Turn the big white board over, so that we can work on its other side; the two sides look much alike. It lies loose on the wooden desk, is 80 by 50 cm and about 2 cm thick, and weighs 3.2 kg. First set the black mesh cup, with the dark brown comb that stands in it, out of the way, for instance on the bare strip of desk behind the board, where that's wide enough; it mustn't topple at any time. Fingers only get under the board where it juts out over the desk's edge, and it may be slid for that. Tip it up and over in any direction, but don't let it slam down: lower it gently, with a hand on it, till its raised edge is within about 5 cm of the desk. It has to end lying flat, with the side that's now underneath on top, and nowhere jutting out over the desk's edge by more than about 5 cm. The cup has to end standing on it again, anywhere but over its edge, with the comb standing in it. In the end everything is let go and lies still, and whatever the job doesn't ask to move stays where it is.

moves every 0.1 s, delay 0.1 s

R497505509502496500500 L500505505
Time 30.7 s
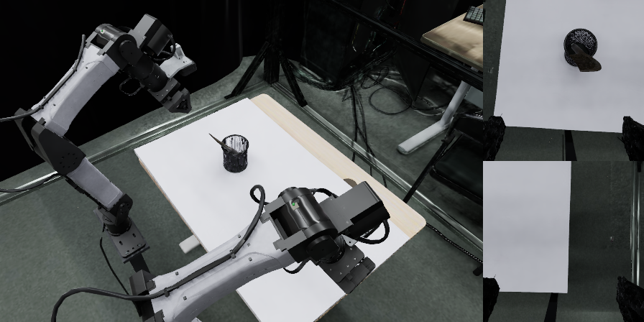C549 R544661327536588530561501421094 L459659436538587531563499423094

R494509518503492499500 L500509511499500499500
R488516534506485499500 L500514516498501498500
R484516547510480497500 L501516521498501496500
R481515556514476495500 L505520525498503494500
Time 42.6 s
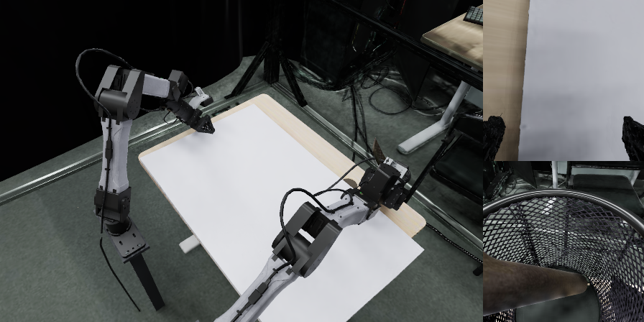C549 R615721417561545566573500432084 L469732487560579511558467425095

R515504490500505499500 L496462501
R514495492501504497500 L496465503503501497500
R514485493502504496500 L496470505504500497500
R514481494502503496500 L496472506505500497500
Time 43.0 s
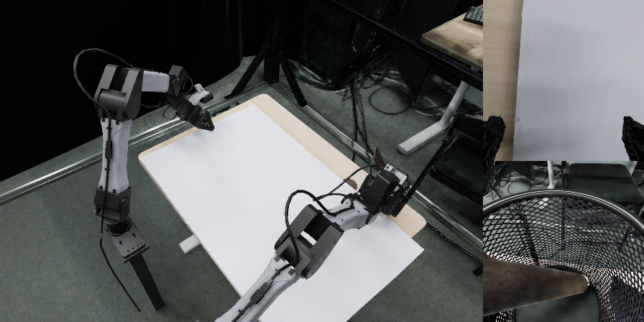C549 R616729415561548563571501430084 L469728486559580507557464426095

R514481494502503496500 L497472508505500497500
R514481494502503496500 L497472508506500497500
R513482494502503496500 L498474509506500497500
R510487495501502497500 L499482506504501497500
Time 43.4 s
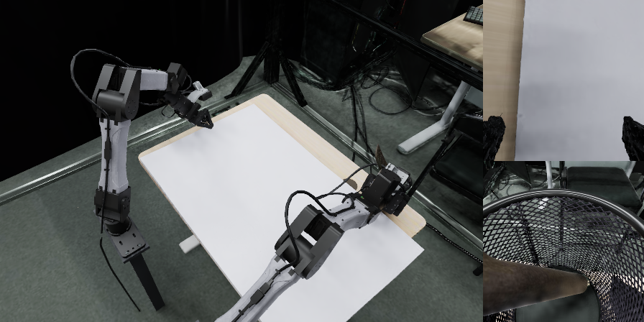C549 R617727415563547562571500429084 L468724487560579508557465426095

R506492497 L500493503
R502494500 L500502499
R499496502 L500505498
R498498502 L500506499
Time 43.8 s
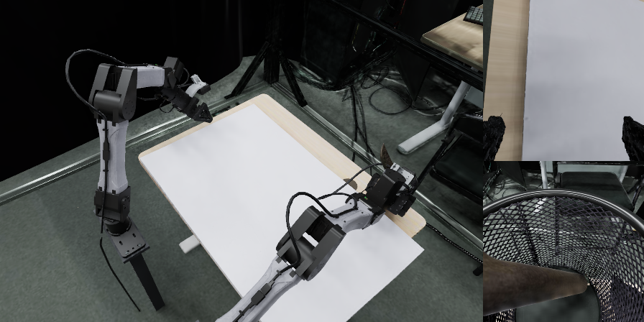C549 R620725413565545561569500428084 L468720488562578511555466424095

R498498502 L500505499
R498498502 L500505499
R498498502 L500505499
R498498502 L500505499
R499498502 L500505499
L500505499
L500505499
L500505499
L500505499
L500505499
L500504499
L500502499
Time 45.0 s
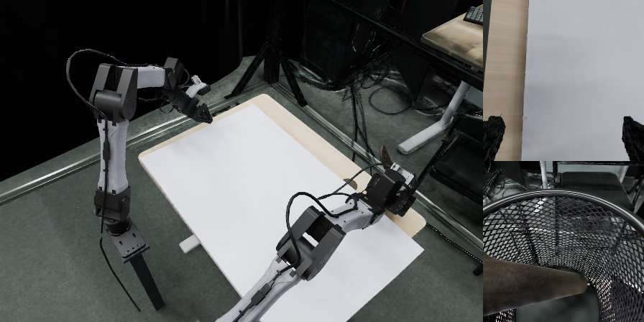C549 R620725413565545561569499428084 L468721488562578510555465424095

hold
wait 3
R498508499
R497516498
R497521498
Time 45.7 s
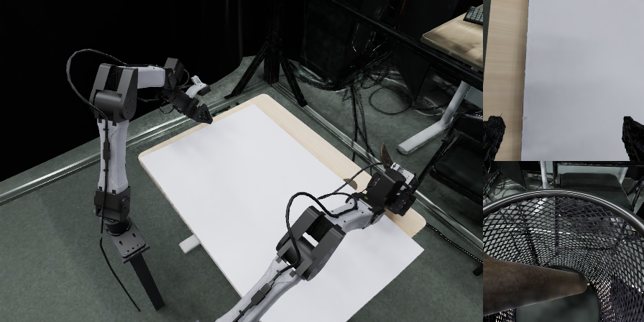C549 R620724413565544562569499428084 L468721488562578510555465424095

R497527497
R496530497
R496532496
R496536496
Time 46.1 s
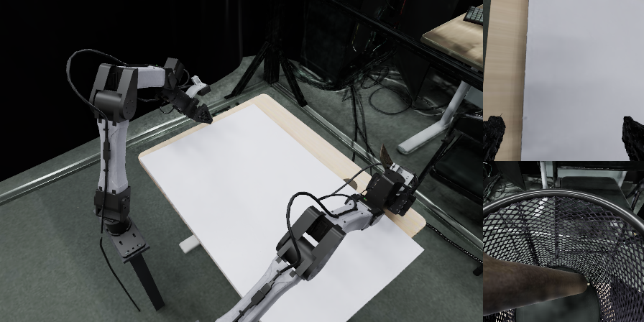C549 R620724414566542562569499428084 L468721488562578510555465424095

R496539496498500503500
R496538496498500503500
R495536496498500503500
R495531496498500503500
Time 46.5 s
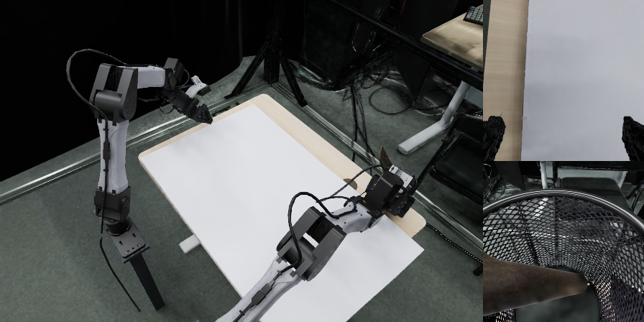C549 R621726414566541563569499428084 L468721488562578510555465424095

R495529496498500503500
R496529496498501503500
R495530496497501504500
R496527496497500504500
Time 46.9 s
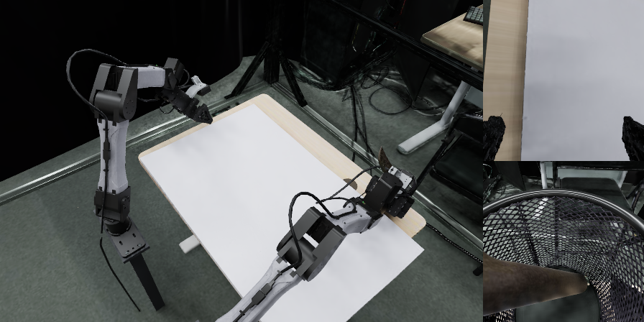C549 R620728413566541563569499428084 L468721488562578510555465424095

R497520496498500503500
R498509498
R498503500
R499503499
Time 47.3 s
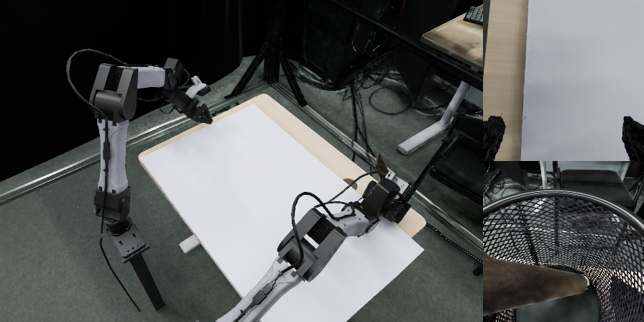C549 R620733413566543562569499428084 L468721488562578509555465424095

R499503498
R499503498
R498503499
R498503499
R499503499
R499503499
R499503499
R499503499
R499503499499500501514
R499503499499500501511
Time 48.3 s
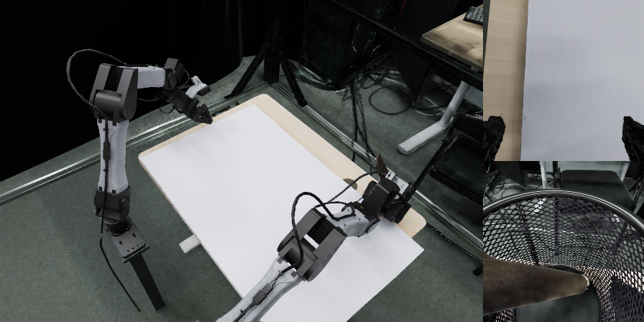C549 R620733413566543562569499428084 L468721488562578509555465424095

R499502500499500501508
R501498500
R501496501
R501495501
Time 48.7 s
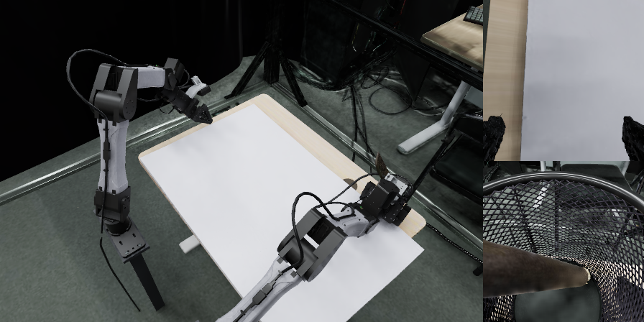C549 R619735412565546561569499428094 L468721488562578509555465424095

R501495502
R501495501
R502495501
R502495501
R501495501
R501496501
R501496501
R501496501
R501496501
R501496501
R501496501
R501496501
R501496501
R493492493 L495500495499497498460
R484489485 L490501490497495496460
R474484476 L485498486495492493460
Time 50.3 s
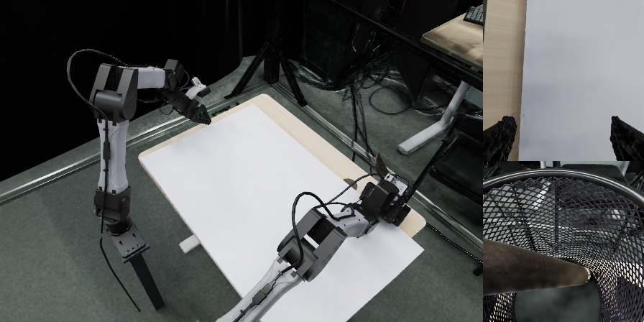C549 R618736411564546561569499428094 L467724486561579507556463426066

R471472474502500498500 L482486490497489489465
R470466472502500497500 L481477492499487485474
R470461473503500495500 L481476490499487483491
R478456468508499499500 L482479488498486483500
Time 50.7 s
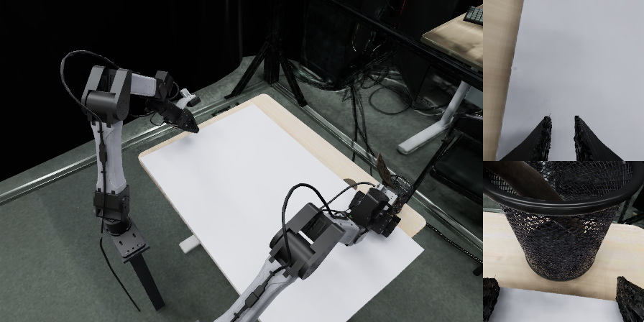C549 R607735402563550559569500427094 L460727477565576505561452437021

R486454462513498503500 L482481487497486483500
R503462457519497512500 L482482487497486482500
R516474453523496520500 L481481488497486482500
R520486454526494525500 L480482487497486482500
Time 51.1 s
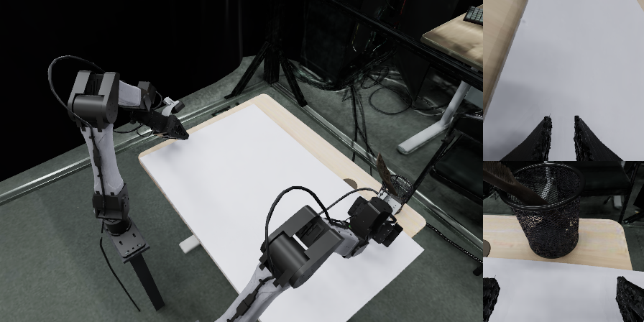C549 R605725389560547564568511428094 L452727469573568509564439453021

R515493458527492530500 L480482486497487483500
R511494465528489531500 L480482485497487483500
R509499469528488533500 L480483485497487483500
R505512467527487536500 L479484484496487483500
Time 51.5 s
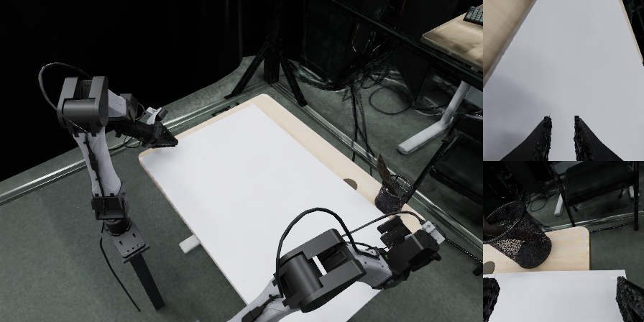C549 R616718372551540576564543436094 L444726462579559515561426470021

R503519464526487539500 L479484483496487483500
R502518462526487540500 L478485482496488484500
R503513462526487539500 L479485480496488484500
R497517472527487539500 L479487477494488484500
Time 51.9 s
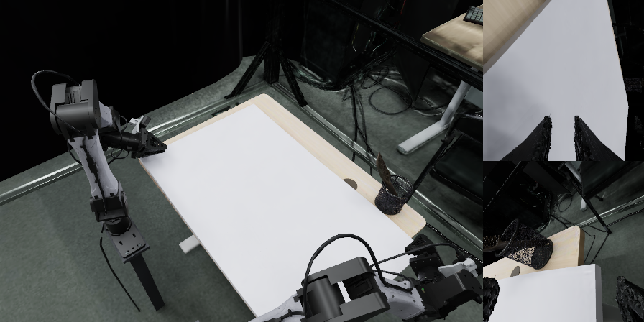C549 R625720358535531588551573454094 L435726455583550524554417487021

R491524481527487540500 L480488474494489484500
R482536497527486540500 L480488474494489484500
R480540506527487538500 L481488473494490484500
R479537511523489530500 L485491473494491484500
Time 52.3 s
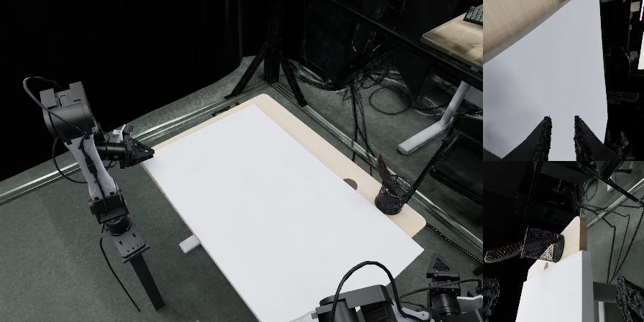C549 R627727350522516596524595479094 L426725449584542533544410501021

R481529511519490523500 L488493474493493484500
R483518512512492513500 L493492478495494486500
R485511514508493506500 L494490481496495488500
R486504513504495502500 L498489489498497492500
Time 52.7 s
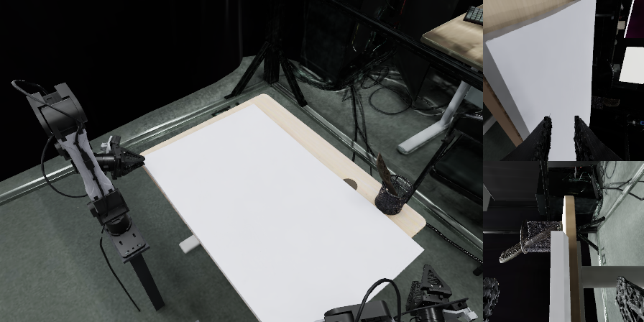C549 R624740352515502599502600497094 L420725442585535539533406512021

R490504510502496501500 L501490493499499493500
R491507506501497502500 L503491497499500495500
R493510503500497503500 L502492498499499495500
R493511503500498504500 L501493499500499496500
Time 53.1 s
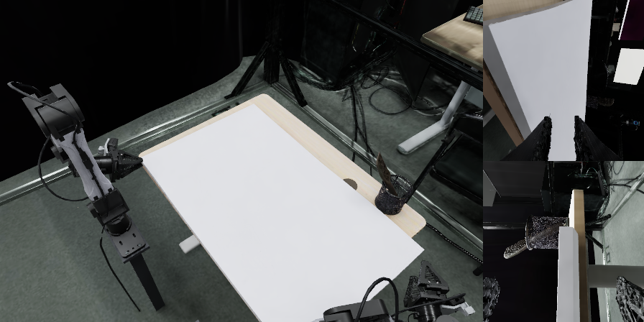C549 R622738354513499599504600500094 L420724440586533539530406513021

R493512503499498504500 L501493500500499496500
R494512502499498504500 L500494500500499496500
R494511502499498503500 L500495501
R495511502500499503500 L499497502
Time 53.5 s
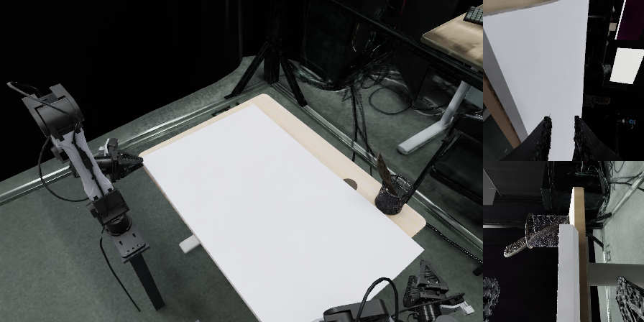C549 R622738355511499599503600500094 L421723439587531539527405514021

R497509501 L499498502
R499505500 L499500502
L499500501
R501496500
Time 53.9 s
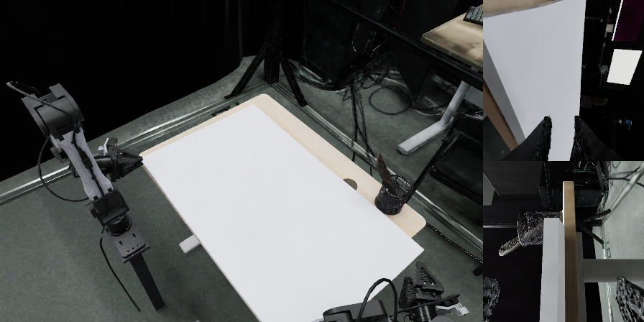C549 R620741355511500599500600500094 L420722440587529540526404513021

R501496500
R501496500
R501496500
R501496500
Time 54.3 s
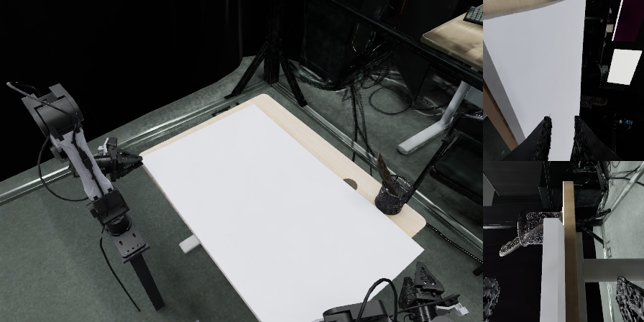C549 R620741355511500599499600500094 L420722440587529540526404513021

R501496500
R501496500
R501497500
R501497500
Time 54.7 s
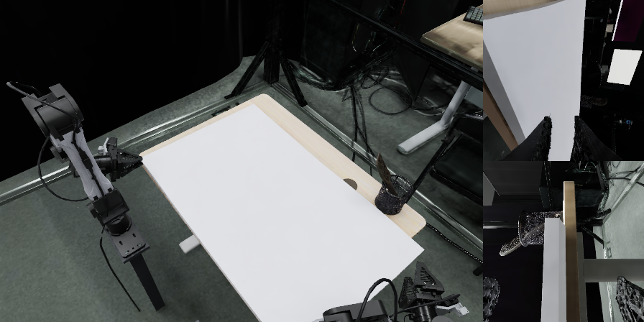C549 R620741355511500599500600500094 L420722440587529540526404513021

R503495507500500499467
R505493515500500499467
R506493523500500499482
R509492526
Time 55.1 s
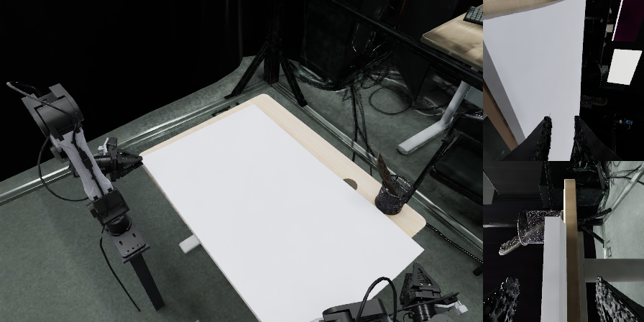C549 R620741357509500600500600500062 L420722440587529540526404513021

R509495519
R509501513
R509506509499503502500
R510506509499503502500
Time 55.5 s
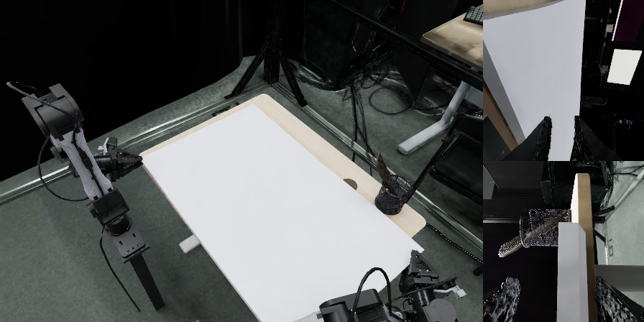C549 R620737364507499600502600501061 L420722440587529540526404513021

R509507510499503501500
R506510510499503502500
R505513509499503502500
R506513508499503502500
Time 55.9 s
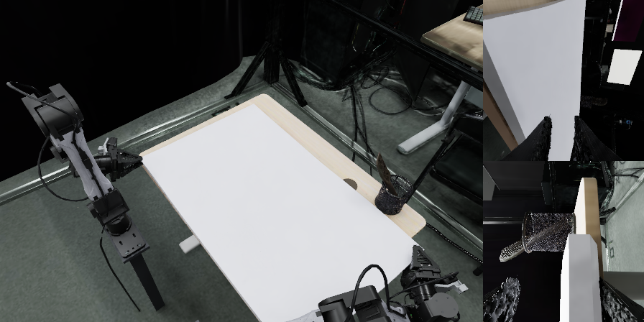C549 R621736367508499600502600501061 L420722440587529540526404513021

R507512508499503501500
R506510506
R505510504
R505510502
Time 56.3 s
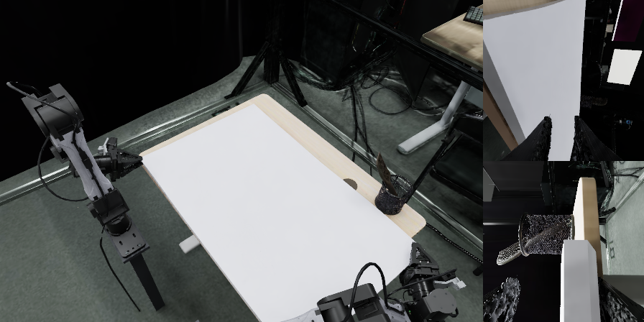C549 R622737370508499600501600501061 L420722440587529540526404513021

R505510500
R505510500
R505510500
R504509500
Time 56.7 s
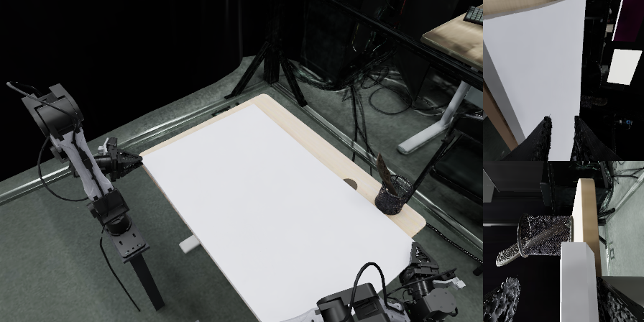C549 R622737370509499600501600501061 L420722440587529540526404513021

R502506500
R501502500
hold
hold
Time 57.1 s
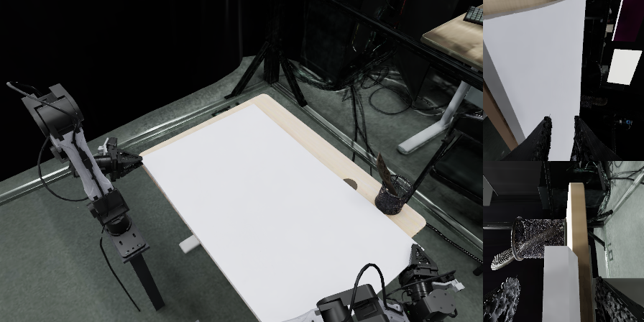C549 R623740370510500599500600500061 L420722440587529540526404513021

hold
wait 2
R500499500501499500460
R500498500501499500460
R499499500500499500460
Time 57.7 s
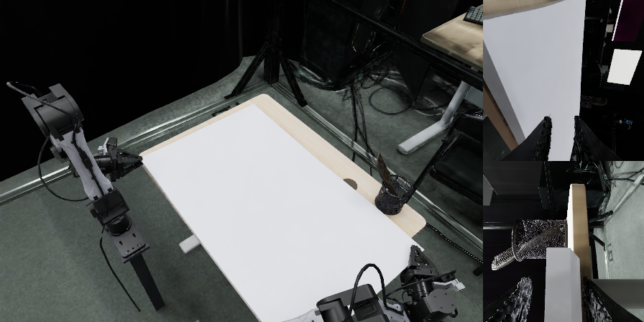C549 R623740370511500599500600500033 L420722440587529540526404513021

R499495500500499500478
R499495500500499500479
R499496500500499500479
R500496500500500500479
R500496500
R500496500
R500496500
R500496500
R500496500
R500496500
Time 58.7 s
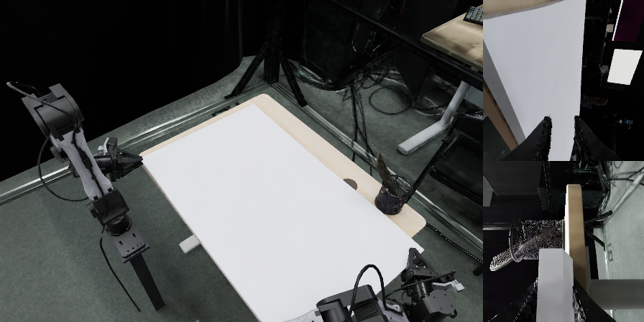C549 R623740370511500599500600500022 L420722440587529540526404513021

R500497500
R500497500
R500497500
R501497500
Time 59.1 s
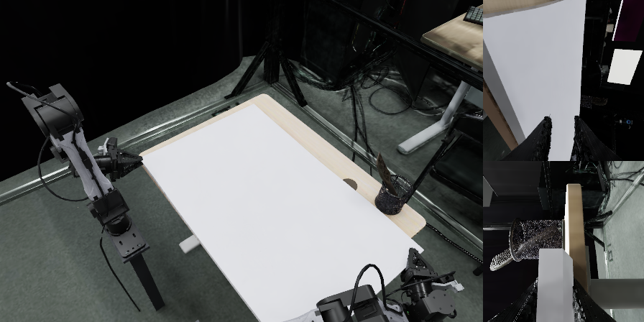C549 R623740370511500599500600500022 L420722440587529540526404513021

R501497501
R501497501
R501497501
R501497501 L500509499
R501497500 L499518498
R501497501 L499527497
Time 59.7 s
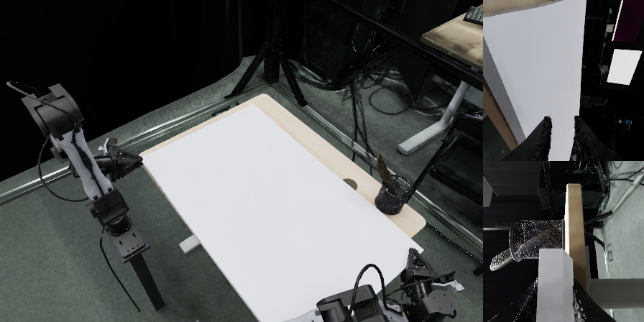C549 R623740370511500599500600500022 L420723440587529540525404514021

R501497500 L499532497503500503500
R501497500 L502530498504501504500
R501497500 L504527499505501504500
R500497499 L506522501504501503500
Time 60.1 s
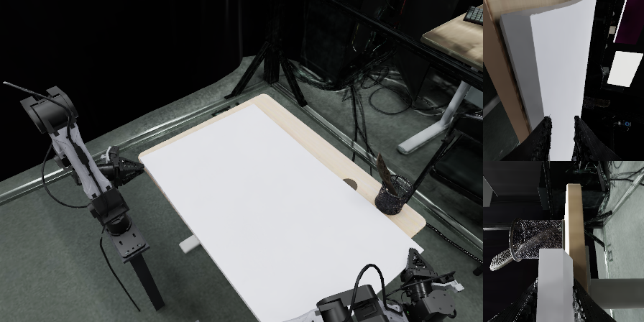C549 R623740370511500599500600500022 L420732439587529540525404516021

R500496497 L509518502503501502500
R499495495501500499490 L509511502
R498493492501501499490 L509506502
R497491487501502498490 L508502502
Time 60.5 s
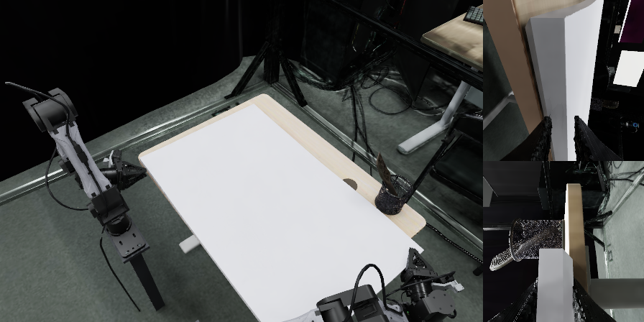C549 R623740370511500599500600500022 L421737440586531540528405514021

R497489484501502498490 L509500502
R497486481501502497490 L511499503
R497483478502503496490 L511497504
R496478473503503495490 L511495507503499498500
